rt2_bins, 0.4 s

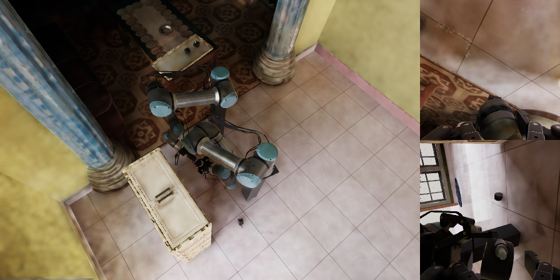R 299 -6 295, -47 80 -37, 1 -42 -91, 72. L 295 6 302, 32 -68 -66, 73 62 -28, 54. Camera 540 727 2162, -19 -41 -89, -91 42 0

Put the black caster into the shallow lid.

0 128 128 129 128 128 128 161 128 128 128 128 128 128 216
